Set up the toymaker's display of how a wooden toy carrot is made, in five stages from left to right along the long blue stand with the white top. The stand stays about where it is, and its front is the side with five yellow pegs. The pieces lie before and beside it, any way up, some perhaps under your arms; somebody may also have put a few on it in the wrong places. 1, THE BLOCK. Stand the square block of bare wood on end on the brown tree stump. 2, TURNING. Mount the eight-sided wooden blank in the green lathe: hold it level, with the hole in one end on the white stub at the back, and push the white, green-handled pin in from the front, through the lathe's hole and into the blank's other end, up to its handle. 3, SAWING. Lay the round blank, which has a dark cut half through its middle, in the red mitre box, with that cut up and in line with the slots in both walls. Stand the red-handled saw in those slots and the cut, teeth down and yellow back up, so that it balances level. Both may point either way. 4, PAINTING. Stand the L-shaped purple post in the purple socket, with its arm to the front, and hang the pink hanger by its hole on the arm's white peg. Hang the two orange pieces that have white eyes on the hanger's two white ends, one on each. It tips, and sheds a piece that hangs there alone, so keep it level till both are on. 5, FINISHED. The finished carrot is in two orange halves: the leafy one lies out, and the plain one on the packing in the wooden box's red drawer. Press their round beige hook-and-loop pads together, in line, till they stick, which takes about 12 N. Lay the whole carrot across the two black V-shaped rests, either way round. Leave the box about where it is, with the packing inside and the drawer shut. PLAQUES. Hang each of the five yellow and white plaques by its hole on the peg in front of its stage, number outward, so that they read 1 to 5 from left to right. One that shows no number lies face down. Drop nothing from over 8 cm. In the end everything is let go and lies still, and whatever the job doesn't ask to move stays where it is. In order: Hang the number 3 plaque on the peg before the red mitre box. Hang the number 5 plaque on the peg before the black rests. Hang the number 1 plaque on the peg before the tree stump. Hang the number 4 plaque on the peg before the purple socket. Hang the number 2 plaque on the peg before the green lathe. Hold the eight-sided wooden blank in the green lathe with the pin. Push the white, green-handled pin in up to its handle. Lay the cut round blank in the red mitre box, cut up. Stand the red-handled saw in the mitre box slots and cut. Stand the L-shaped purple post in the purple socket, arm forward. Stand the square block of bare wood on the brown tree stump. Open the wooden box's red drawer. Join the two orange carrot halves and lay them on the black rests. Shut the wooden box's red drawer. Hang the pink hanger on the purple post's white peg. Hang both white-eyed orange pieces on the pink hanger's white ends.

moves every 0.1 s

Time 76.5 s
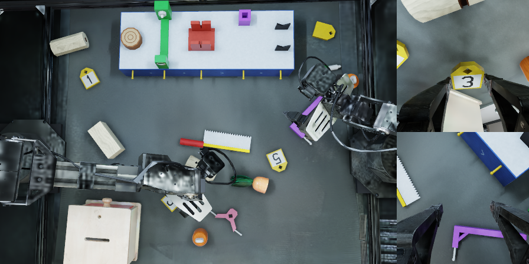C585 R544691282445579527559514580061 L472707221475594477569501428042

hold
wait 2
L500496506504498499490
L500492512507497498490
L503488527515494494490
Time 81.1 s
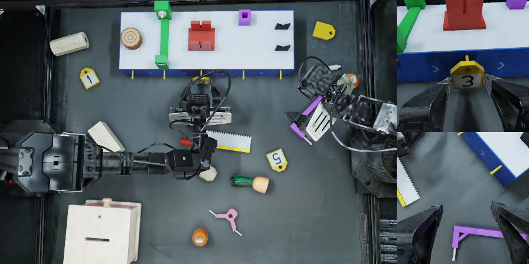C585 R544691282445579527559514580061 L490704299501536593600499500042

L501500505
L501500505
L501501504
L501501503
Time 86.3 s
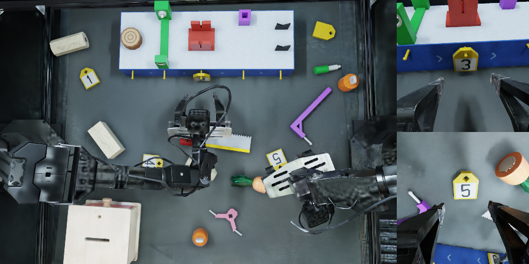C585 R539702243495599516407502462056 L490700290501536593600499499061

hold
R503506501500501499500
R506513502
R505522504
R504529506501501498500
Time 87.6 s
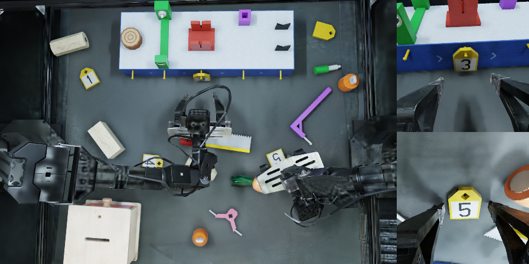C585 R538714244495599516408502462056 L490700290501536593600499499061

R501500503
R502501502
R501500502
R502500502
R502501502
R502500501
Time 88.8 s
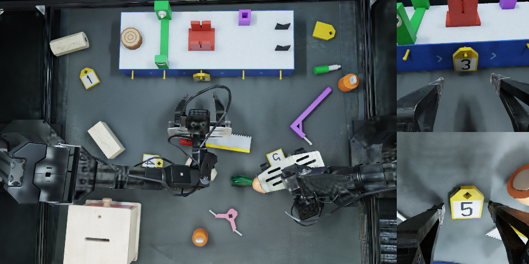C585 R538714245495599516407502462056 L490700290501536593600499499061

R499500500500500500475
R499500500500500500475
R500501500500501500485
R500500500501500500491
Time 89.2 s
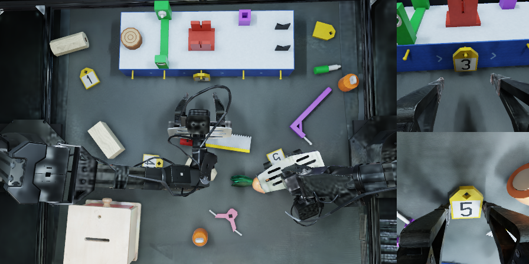C585 R538714245495599516407501463040 L490700290501536593600499499061

R500501500500500500491
R500500500500500500491
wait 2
R499494500
R497487500500500502490
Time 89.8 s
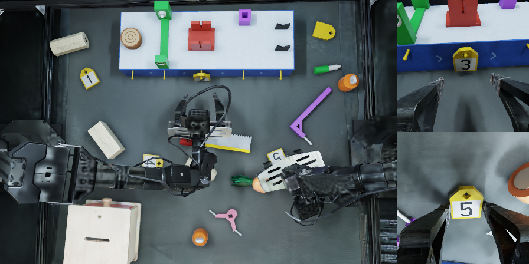C585 R539714245495598517407502463040 L490700290501536593600499499061

R497478499
R496472498500498502490
R495474498
R495479498
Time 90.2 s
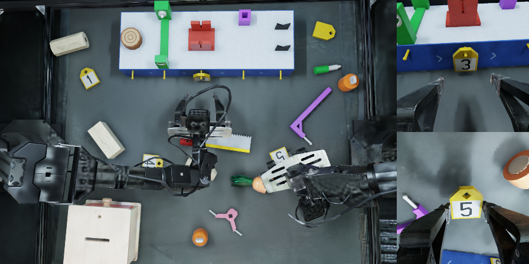C585 R539707246495598517407502462040 L490700290501536593600499499061

R495489498499499501490
R496497498499499500490
R496499498
R495498498
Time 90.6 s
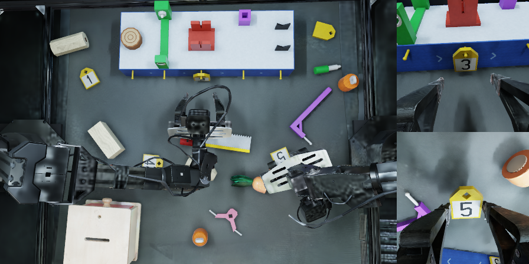C585 R539706245495598517408502461040 L490700290501536593600499499061

R495498498
R495498499
R495498498
R495498498
R496499499
R498499500
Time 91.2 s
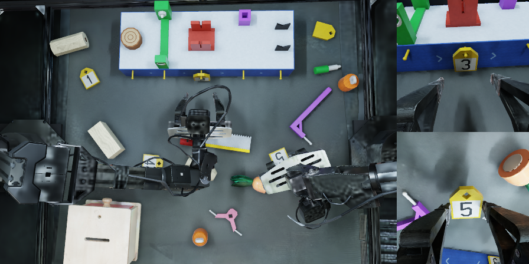C585 R538705245494598517408501461040 L490700290501536593600499499061

R499500500
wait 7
R500498502499503502490 L492501499500500502500
R500495504497507504490 L484503498500501505500
R494489507493514510490 L473502493501503508500
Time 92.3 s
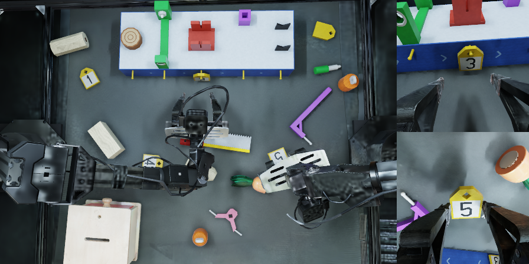C585 R537704245492599514406497465040 L487701290500536593600503499061

R488485510490520515490 L467500488501504510500
R484482513486526520490 L471499489501504508500
R482480514485529522490 L478499491501503506500
R482480515483531522490 L488499495500502503500
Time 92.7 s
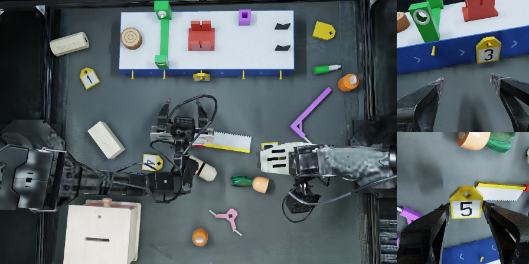C585 R530697250472596504404472498040 L479701287501535594599511495061

R482480515483531522490 L497497497500501500500
R483481516483531522490 L500498498
R483481516483531523490
R484483517482532522490 L499500498
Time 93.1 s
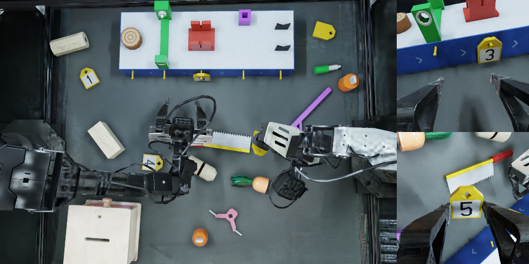C585 R523690256448586500421452539040 L479700287501535594599511495061

R484483517481532522490
R485484518481531521490
R486484519481531521490
R489489520481532520490
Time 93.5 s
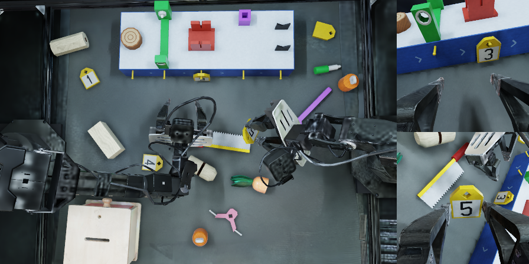C585 R517684263429570505456450574040 L479700286502535594599511494061

R490493520481532520490
R493496520481532519490
R495496521481532519490
R498497521481533518490
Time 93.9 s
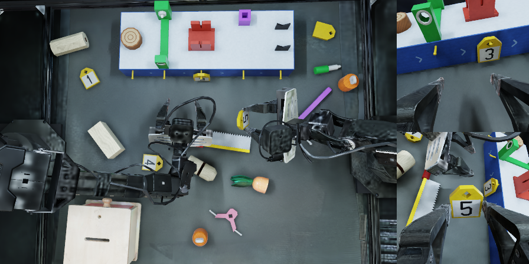C585 R514680271419555520499465594040 L479700286501535594599511494061

R499499519481534518490
R503504520482534517490
R507507520484535517490
R511509520486536516490
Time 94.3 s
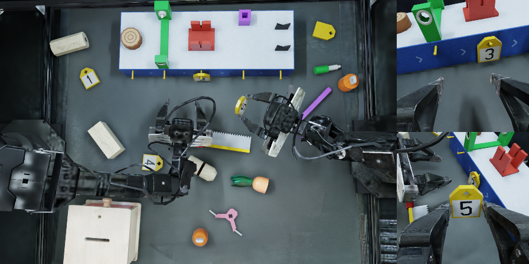C585 R514681279421544543544491589040 L479700286501535594599511494061

R512510519488537516490
R518516518492537513490
R522519519495539511490
R527523517501539508490
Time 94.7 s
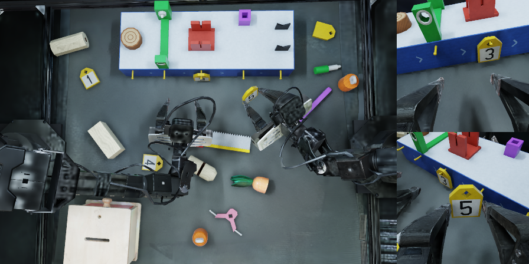C585 R521688286443540571580509559040 L479700286501535594599511494061

R531526515505540506490
R534528512511538502490
R536529510514536500490
R534526508515530497490
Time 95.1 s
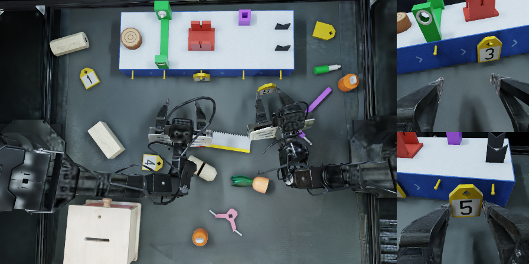C585 R533699290481530593598507518040 L479700286501535594599511494061

R532522508515524495490
R522514508512515496490
R514507509508509497490
R508501508505504499490
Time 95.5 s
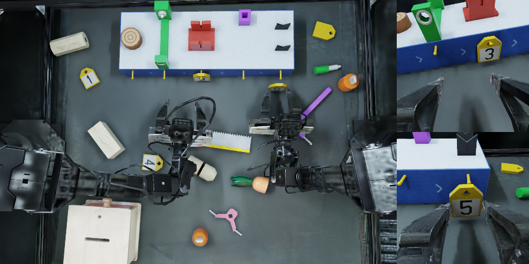C585 R540705293499519598600500501040 L479700286501535594599511494061

R505498507503502500490
R502497504
R501496502
R500496501
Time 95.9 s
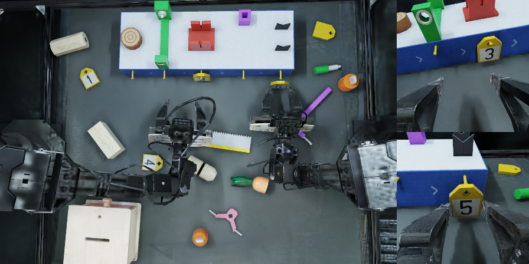C585 R541705294501519598600500499040 L479700286501535594599511494061

R501496501
R501496501
R501495501
R502496501
R501498500
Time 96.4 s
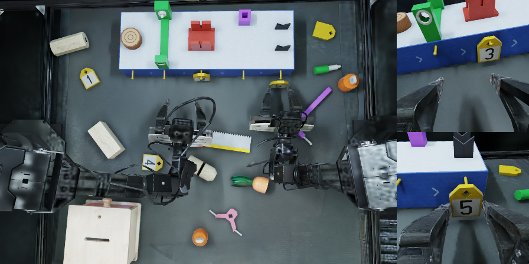C585 R541705294500517598600501499040 L479700286501535594599511494061

R501498500
R501498501
hold
R501498500
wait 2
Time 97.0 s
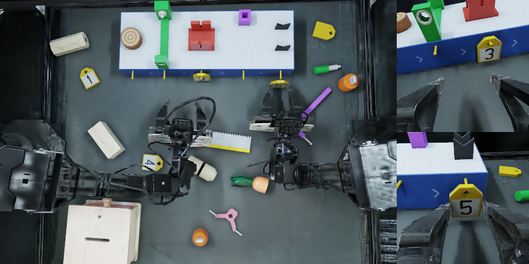C585 R541704294500517599600501500040 L479700286501535594599511494061

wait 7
R500500500
R500500501
R501501502
R501501503
R500501503
R500501504499501500490
R500501504
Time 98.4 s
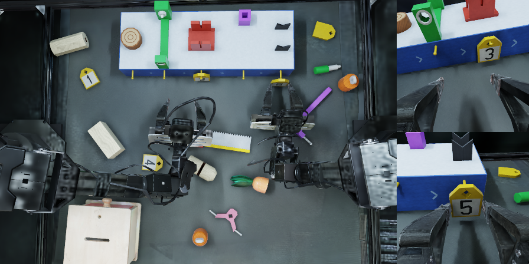C585 R541704295501517599600501499040 L479700286501535594599511494061

R500501504
R499501503
R498501504
R499501505
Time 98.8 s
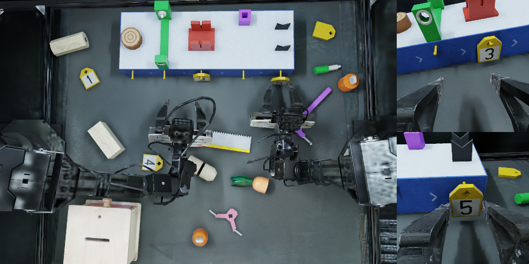C585 R541704296501517598600501498040 L479700286501535594599511494061

R499501505
R499501505
R499501506
R499501504
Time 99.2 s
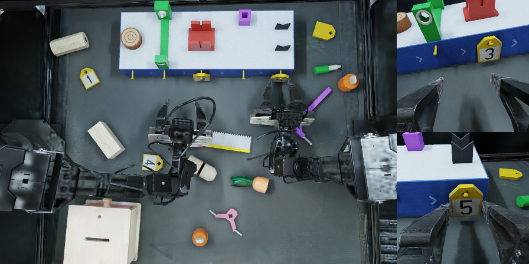C585 R541704298502517598600501498040 L479700286501535594599511494061

R500502503
R499502501
R500502501
hold
hold
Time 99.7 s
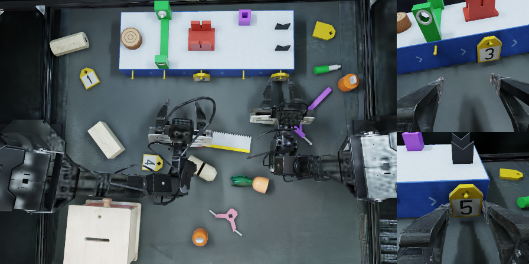C585 R541704299501518598600501498040 L479700286501535594599511494061

hold
hold
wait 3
R500500500500501500522 L495497503497499499500
R499500500500501500522 L491495504493498499500
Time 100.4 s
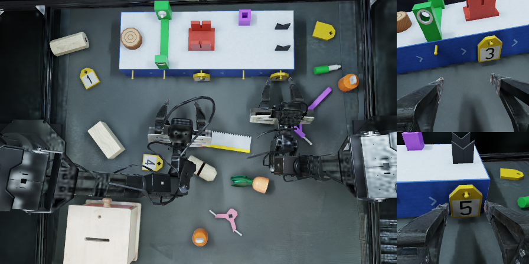C585 R541704299501518598600501498052 L478700286502536593599510494061

R500501499500501500515 L478489508485495497500
L466486515479492496500
R499500498 L453485520472489494500
R499499496 L446486521467487493500
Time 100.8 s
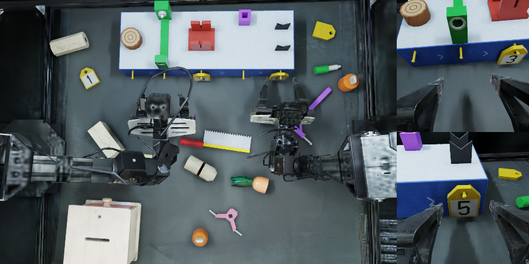C585 R542704299502518598600501497060 L466695290497560580600504502061

R498498488 L443490520464487492500
R497497481 L442494518463487491500
R494496473 L445499516465487491500
R494494470 L449502514466487491500
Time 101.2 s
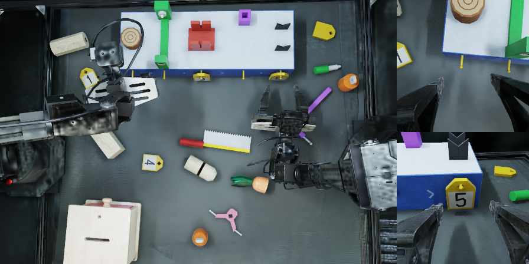C585 R542704293503517598600500497060 L446692297495588547599497516061

R494494474 L454506512469488491500
R494494479 L457508512471488491500
R495496488 L461511511472489492500
R495496494 L462513511472489493500
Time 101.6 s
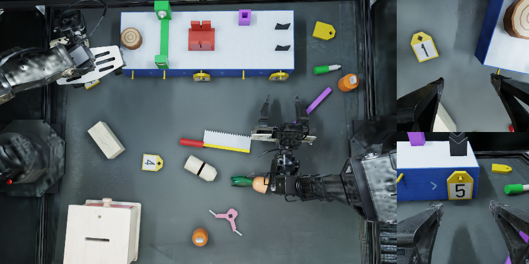C585 R542703287503517598600499497060 L430694301500599515596496528061

R496497496 L461516511472489493500
R496497497 L462519511471488493500
R495497497 L464520512472488493500
R495497497 L468519513474489492500
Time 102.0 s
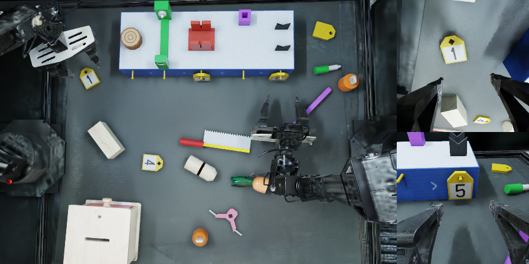C585 R542703287503517598600500497060 L415700304508598482592500540061

R495497497 L478514512482492493500
R498498498 L485512509487494495500
L496507506493497497500
L501504505497498498500
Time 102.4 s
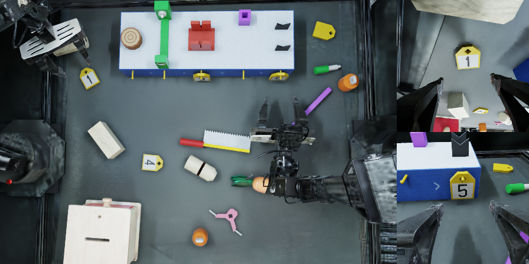C585 R541702286502518598600501497060 L410703305514594469589502545061

L502503504
L502503505
L502503505
L502503504
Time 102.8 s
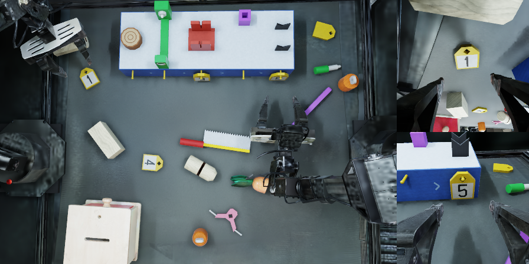C585 R541702286502518598600501497060 L410703306514594468589502545061

L501502504
L501501503
hold
hold
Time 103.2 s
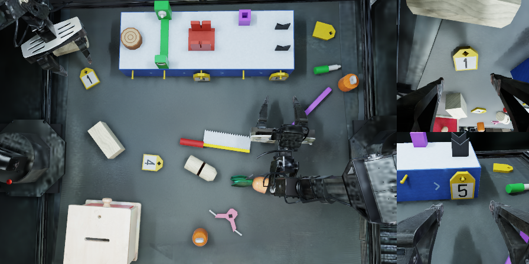C585 R541702286502518598600501497060 L410704306515594468589501546061

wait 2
L499504496499500500500
L499508491498500500500
L500515489498499501500
L501521486
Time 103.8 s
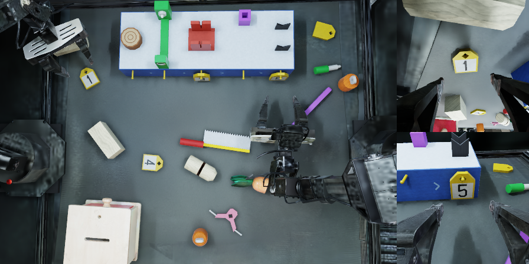C585 R541702286502518598600501497060 L410706306516594468589501547061

L502525485498499501500
L503525484498499501500
L503523484
L502520485
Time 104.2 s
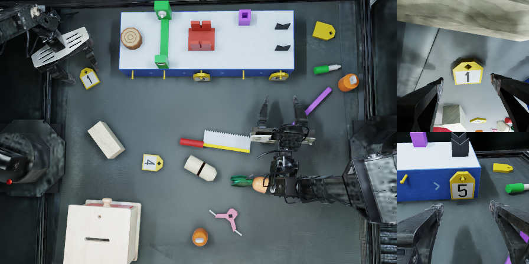C585 R541702286502518598600501497060 L411714304516594469588501548061

L501513488
L500510489
L501504494499500500500
L502501497500500500500
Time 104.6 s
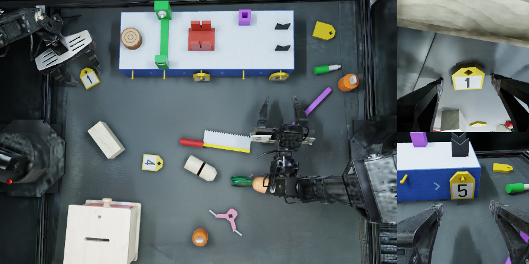C585 R541702286502518598600501497060 L412716303516594469587501549061

L501501497
L501501496
L501501495
L501501496
L501501496
L501501495
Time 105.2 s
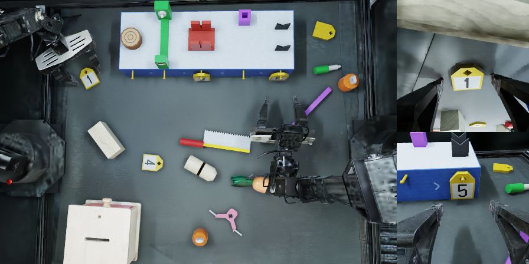C585 R541702286502518598600501497060 L412716303516594469587501549061

L501500496
L500500497
L499500497
L499500498
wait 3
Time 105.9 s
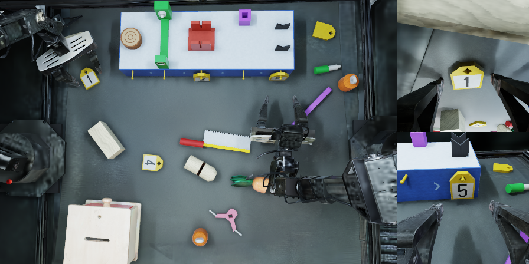C585 R541702286502518598600501497060 L413716303516594469587501548061

hold
hold
L499501500500501500470
L499501500500500500470
L500500500500501500482
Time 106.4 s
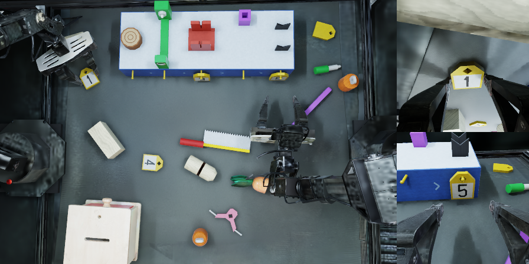C585 R541702286502518598600501497060 L413716302516594469587501548042

L500500500500500500491
L500500500500500500491
L500500500500500500491
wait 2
L501493501501501500490
L501487502502501499490
L502478502
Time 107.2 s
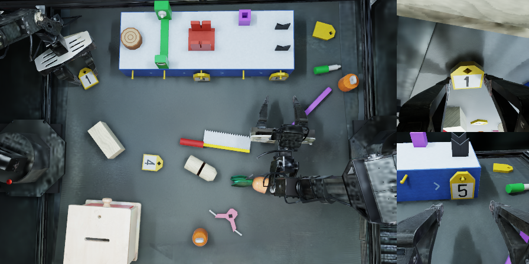C585 R541702286502518598600501497060 L412714302516594469588501548042

L502472503
L502475504
L503480505
L503489505501499500490
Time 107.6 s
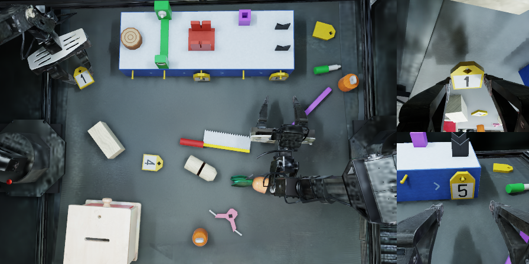C585 R541702286502518598600501497060 L412708301516594468588501547042

L502496505500499500490
L502498505
L503498505
L503498506
L503499506
L503499506
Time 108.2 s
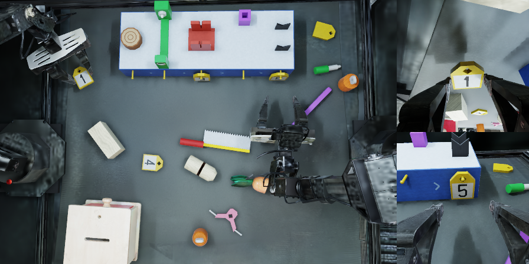C585 R541702286502518598600501497060 L412707301515593468588502547042

L503498505
L503498504
L502499503
L501500502
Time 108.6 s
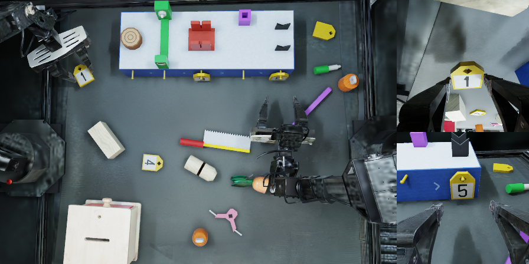C585 R541702286502518598600501497060 L412707302516594469588501548042

hold
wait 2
L502496497504501501490
L503493493507502503490
L509487490516506505490
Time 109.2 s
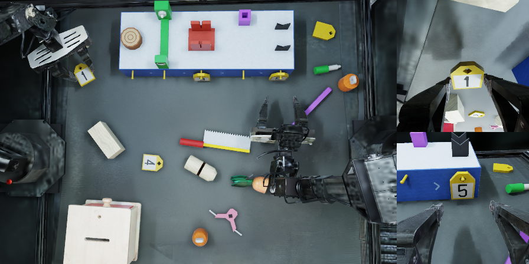C585 R541702286502518598600501497060 L414705302514596474588500548042

L514485489523508507490
L519484488529511508490
L520486490532512508490
L520490491532513508490
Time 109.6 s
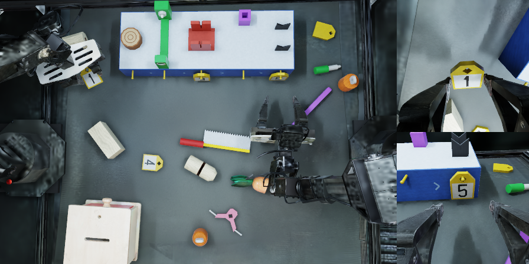C585 R541702286502518598600501497060 L422698299504600507592494539042

L519494492531513509490
L518500493531513510490
L517506494530513512490
L519510494532514513490
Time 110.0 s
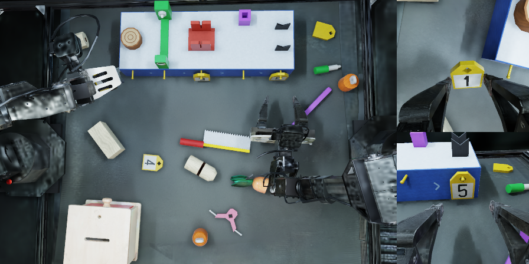C585 R541702286502518598600501497060 L430697297496591542596492526042

L520511496534515513490
L526512495536516511490
L530513495537515510490
L528514498533514509490
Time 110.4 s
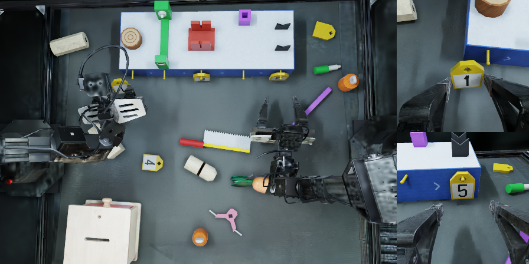C585 R541702286502518598600501497060 L441701294496566575599495510042

L523513500529513508490
L517509505520509506490
L510506508513506504490
L505502509507503502490
